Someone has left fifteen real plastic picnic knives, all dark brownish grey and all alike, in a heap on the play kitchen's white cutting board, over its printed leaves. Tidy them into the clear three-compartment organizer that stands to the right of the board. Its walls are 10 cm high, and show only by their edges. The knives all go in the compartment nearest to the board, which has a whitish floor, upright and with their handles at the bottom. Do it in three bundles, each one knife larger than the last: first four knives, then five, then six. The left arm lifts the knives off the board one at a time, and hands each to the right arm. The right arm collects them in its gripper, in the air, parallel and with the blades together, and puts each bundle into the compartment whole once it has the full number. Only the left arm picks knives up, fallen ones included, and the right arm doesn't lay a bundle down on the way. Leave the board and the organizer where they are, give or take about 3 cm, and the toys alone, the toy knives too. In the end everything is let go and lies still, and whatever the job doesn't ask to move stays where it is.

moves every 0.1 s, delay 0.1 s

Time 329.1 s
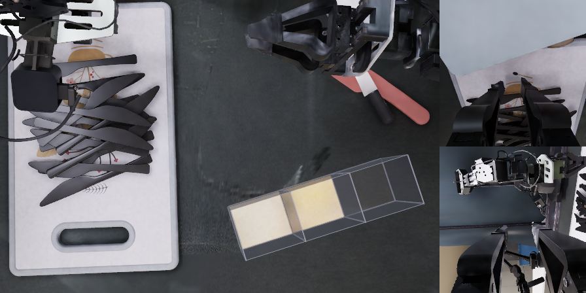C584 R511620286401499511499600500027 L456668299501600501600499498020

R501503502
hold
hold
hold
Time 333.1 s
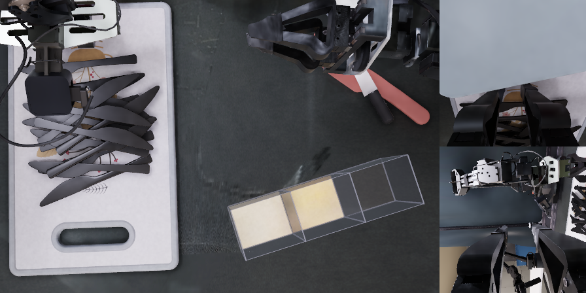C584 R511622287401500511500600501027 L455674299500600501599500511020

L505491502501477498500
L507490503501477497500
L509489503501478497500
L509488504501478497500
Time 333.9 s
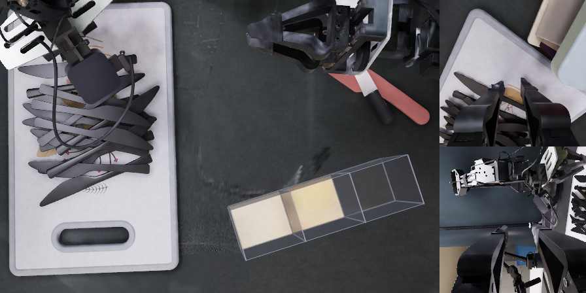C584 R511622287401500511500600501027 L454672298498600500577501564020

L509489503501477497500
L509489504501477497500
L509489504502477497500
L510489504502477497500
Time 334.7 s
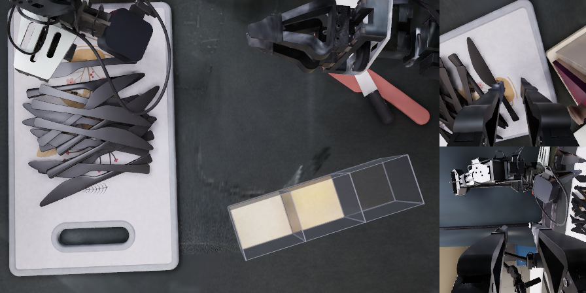C584 R511622287401500511500600501027 L455669297497600500528501596020

L511489503502477497500
L511490503502477496500
L511490503502478496500
L512490502502478496500
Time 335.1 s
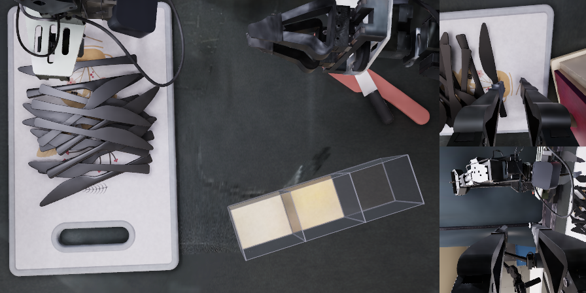C584 R511622287401500511500600501027 L456668297497600500498500600020

L512489502501478497500
L512489502501478497500
L512490502502477497500
L512491502502477497500
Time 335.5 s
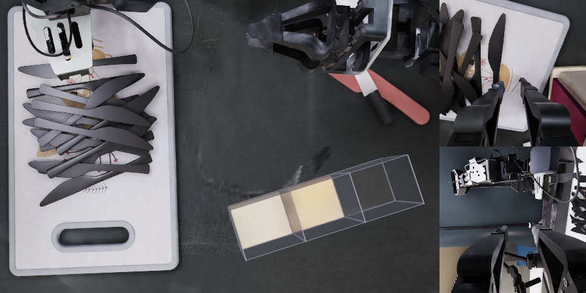C584 R511622287401500511500600501027 L457667297497600499469500595020

L511492501502478497500
L512492501502479497500
L512492501502479497500
L512492500502479497500
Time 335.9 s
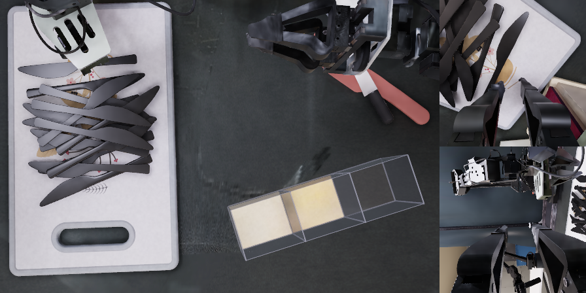C584 R511622287401500511500600501027 L458666296497600499442499581020

L511493499501479497500
L512493499501479497500
L512493500502478497500
L512493500502478497500
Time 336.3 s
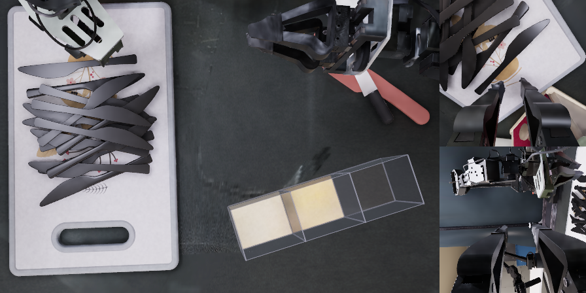C584 R511622287401500511500600501027 L459666296497600499421498561020

L512494499502479497500
L512494499502479497500
L512494499502479498500
L512494500501479498500
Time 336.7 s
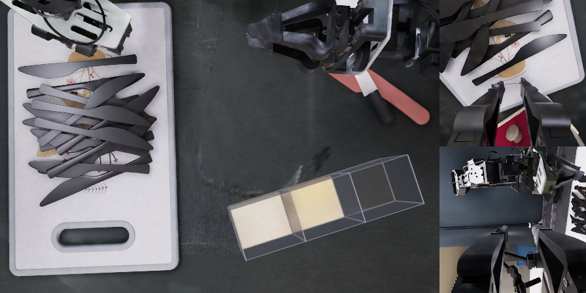C584 R511622287401500511500600501027 L460666295497600499406498535020

L511495500501479498500
L511495499501479498500
L511495499502479498500
L511496499502479498500
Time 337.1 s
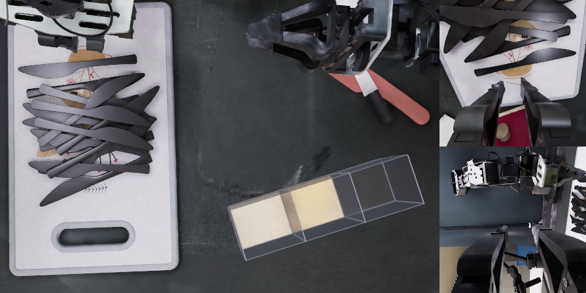C584 R511622287401500511500600501027 L462665295498600499400498506020

L511496499502479498500
L511496499502479498500
L510497499501479498500
L510497499501479498500
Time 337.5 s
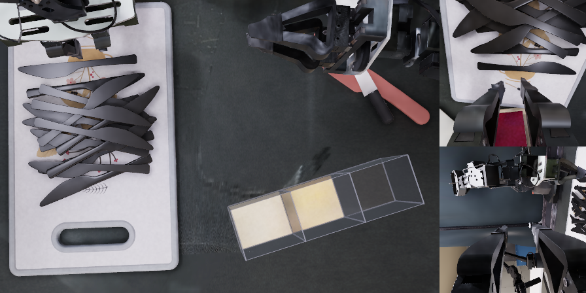C584 R511622287401500511500600501027 L463666294498600499403498477020

L510497499501479498500
L510497499502479498500
L510497499502479498500
L510498499502479498500
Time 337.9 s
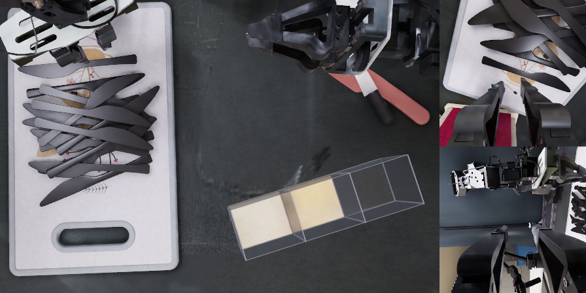C584 R511622287401500511500600501027 L464666293498600498414498450020

L509499499501479498500
L509499499501480498500
L508499500501479498500
L507500499501479499500
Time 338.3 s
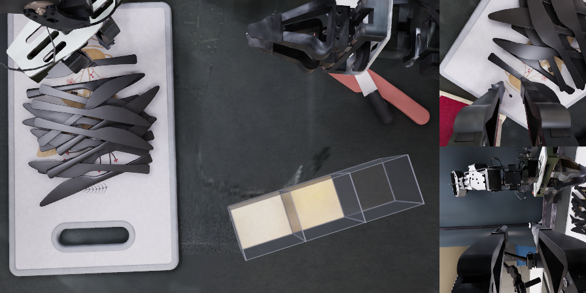C584 R511622287401500511500600501027 L465667293499600499432499427020

L506501499501479499500
L506502499501479499500
L505500499501487499500
L503499499501496499500
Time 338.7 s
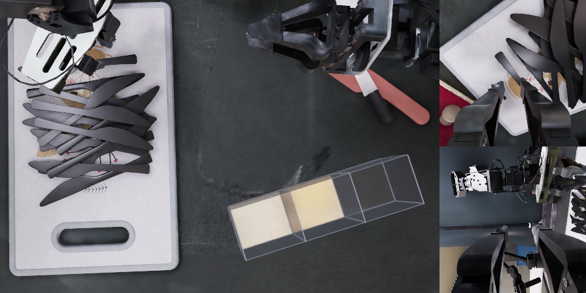C584 R511622287401500511500600501027 L466668293500600499454499411020

L504498500
L503498500
L502498500
L502498500
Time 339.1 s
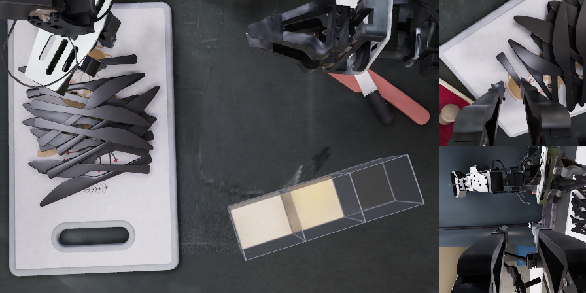C584 R511622287401500511500600501027 L466668292501600499456499410020

L502498500
L502498500
hold
hold
L502499501
L501499500
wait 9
L500501500500491500500
L501502500500483500500
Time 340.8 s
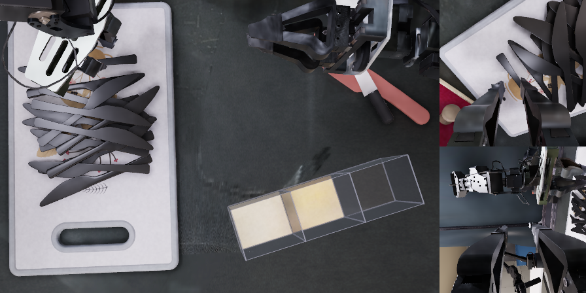C584 R511622287401500511500600501027 L466668292501600500457500410020

L500504500500479500500
L500505500500478501500
L499507500500478501500
L498508499500478501500
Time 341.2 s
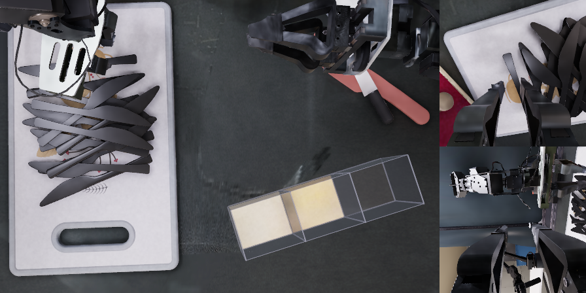C584 R511622287401500511500600501027 L467668292502600500483500401020

L498507500500478501500
L497508499499478502500
L496508500499486502500
L496506499499495501500
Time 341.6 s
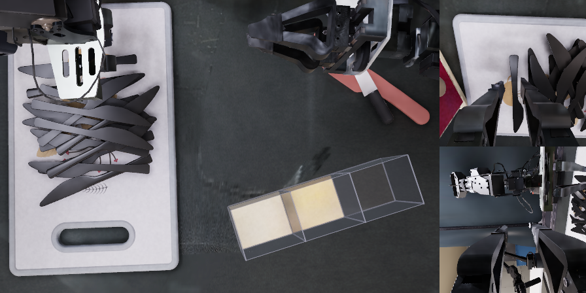C584 R511622287401500511500600501027 L467669292502600500510500401020

L496505499
L495505499
L495505499
L494505499
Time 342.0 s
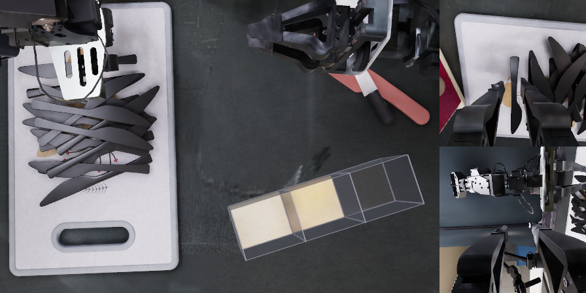C584 R511622287401500511500600501027 L468669292503600500513500401020

L494505499
L496504500
L498503500
hold
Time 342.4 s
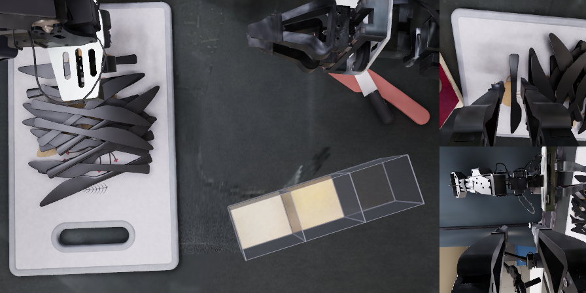C584 R511622287401500511500600501027 L467670292502600500513499401020

hold
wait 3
L500505500
L501510501
L500511500
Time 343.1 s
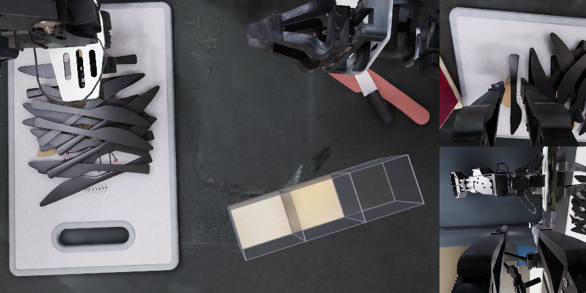C584 R511622287401500511500600501027 L467671292502600500513499401020

L500509500
L500505500
L499503500
L499501500500500501487
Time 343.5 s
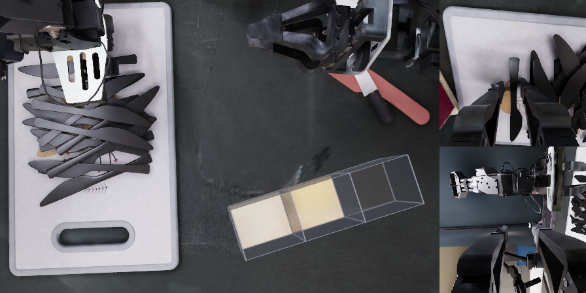C584 R511622287401500511500600501027 L467674292502600500513499401020

L500500500500500501487
L499501500500500501494
hold
hold
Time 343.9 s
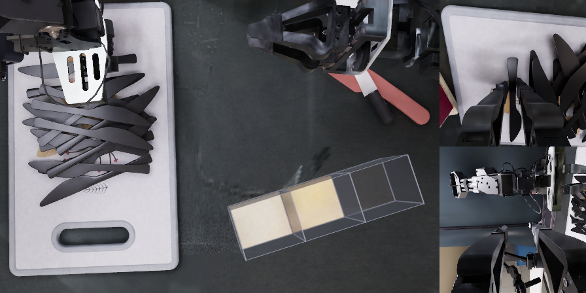C584 R511622287401500511500600501027 L467674292502600499513499401010

hold
L500494501
L500488501
L501482500501508500500
L505477500501516498500
L508475499500521497500
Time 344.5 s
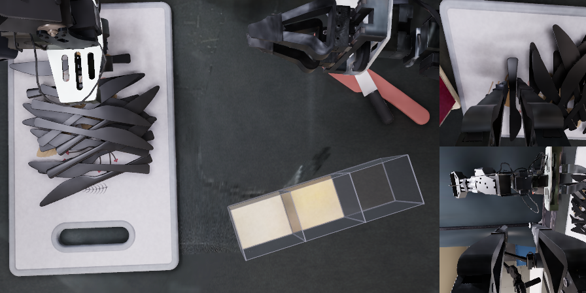C584 R511622287401500511500600501027 L465672292498600499507499400010

L508475498500523497500
L508475496500522497500
L509475495500522497500
L510476494500523497500
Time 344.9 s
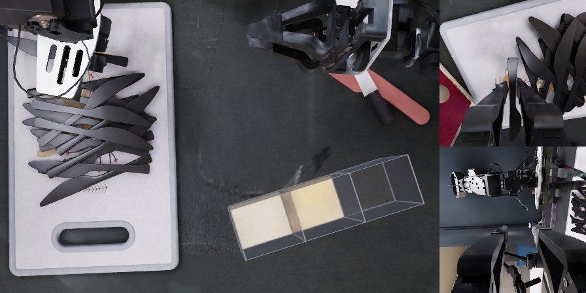C584 R511622287401500511500600501027 L465666291498600499480499402010

L510476493500523497500
L510476492500523497500
L510476492500523497500
L511476491500523496500
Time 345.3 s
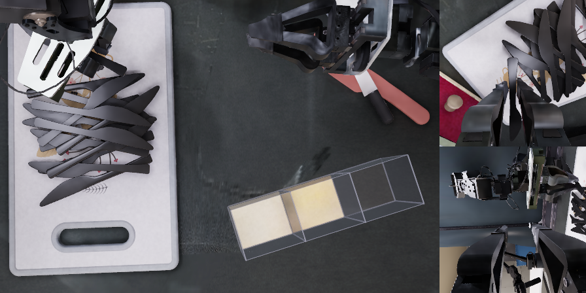C584 R511622287401500511500600501027 L466660289498600499453498412010

L510476491500523497500
L511476490500523497500
L510477491500523497500
L511477491500523496500
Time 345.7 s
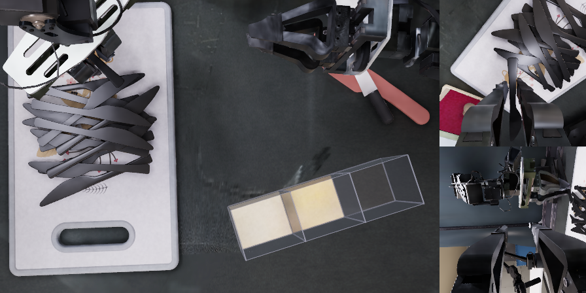C584 R511622287401500511500600501027 L468655286497600499430497429010

L511476491500523496500
L512476491500523497500
L512476491500523497500
L512476492500523497500
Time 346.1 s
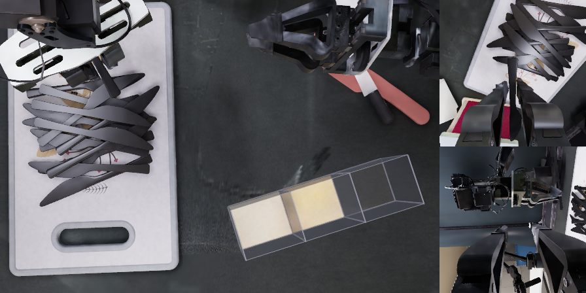C584 R511622287401500511500600501027 L470649284497600499412497452010

L513477492500523497500
L513477493500523497500
L513478493500523497500
L513479494500523497500
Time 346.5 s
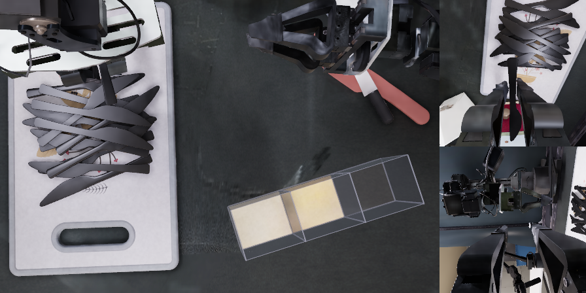C584 R511622287401500511500600501027 L472643281498600499402498479010

L514478494500523497500
L515478495500523497500
L514478495500523497500
L515478495500523497500
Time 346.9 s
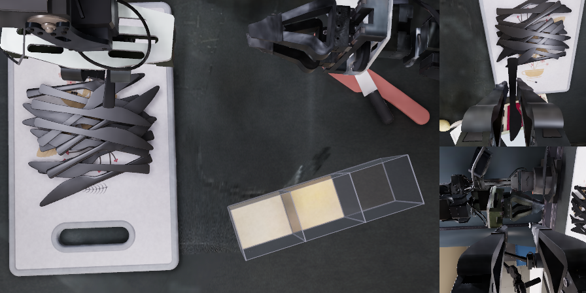C584 R511622287401500511500600501027 L475638280498600499400498508010

L515478496500522497500
L515478496500523497500
L515478497500523497500
L516478497500523497500
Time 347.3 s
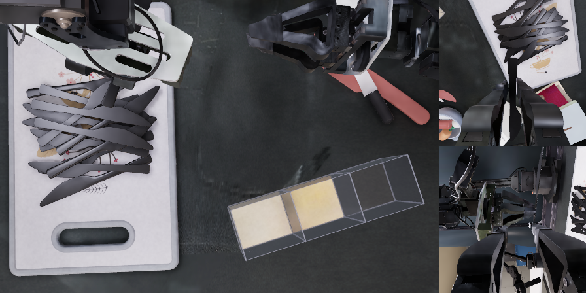C584 R511622287401500511500600501027 L479633279497600499407498535010

L516478497500523497500
L515478497500523497500
L515478497500523497500
L515477497500523497500
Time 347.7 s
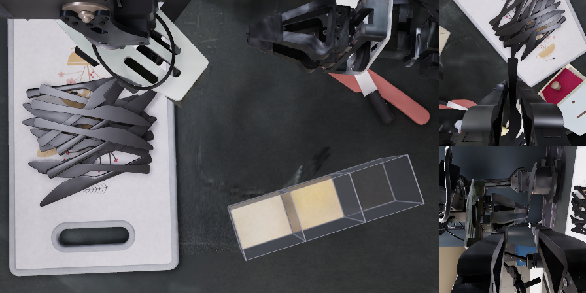C584 R511622287401500511500600501027 L483628278497600500421498561010

L515477497500522496500
L511482498500514496500
L508487498501506496500
L506490498501502496500
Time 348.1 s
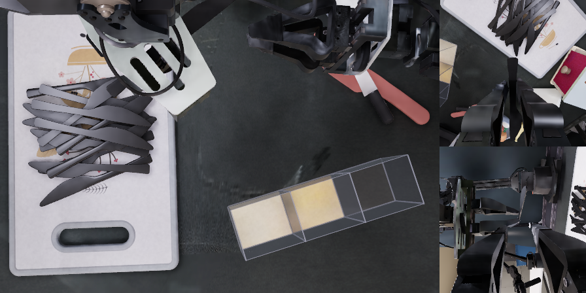C584 R511622287401500511500600501027 L485624278497600500436498576010

L505491499500501496500
L505491498500501497500
L505491498500501497500
L504493499
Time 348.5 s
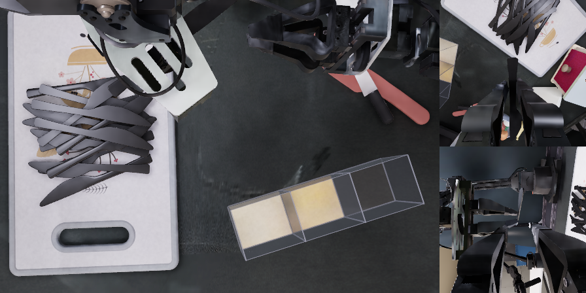C584 R511622287401500511500600501027 L486623278498600500436498577010

L502496499
L501497500
L501498500
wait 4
L508499501
L517500501
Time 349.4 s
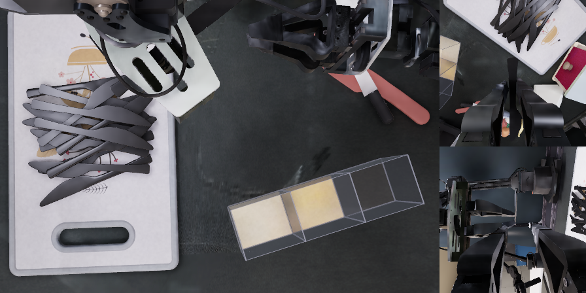C584 R512622287401500511500600501027 L487621277499600500437499577010

L529503502
L536505503
L526505503
L523504503
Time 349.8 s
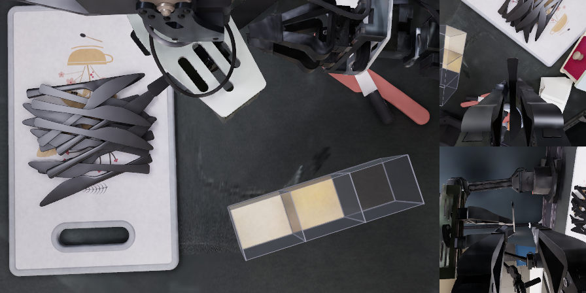C584 R512622287401500511500600501027 L497621277500600500437500578010

L525503503
L522504503
L516503504
R500500499499500500474 L508502504
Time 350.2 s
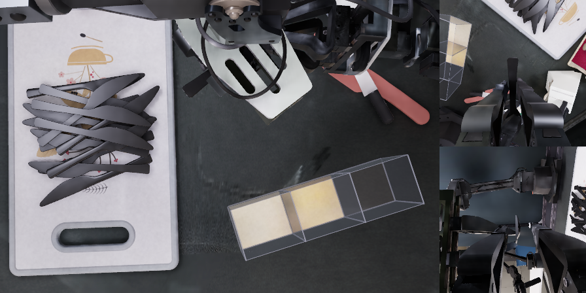C584 R512622287401500511500600501027 L505621277500600500437500578010

R500500500499500500474 L503503504
R500500500500500500486 L500502504
L500501504
L500501504
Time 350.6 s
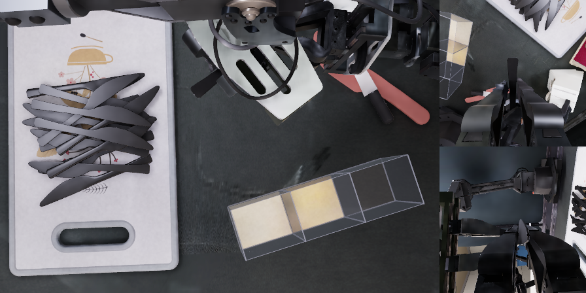C584 R512621287401500511500600500003 L506621277500600500437499578010

L500501504
L500501504500500500511
L500501503500500500511
L500501503500499500508
hold
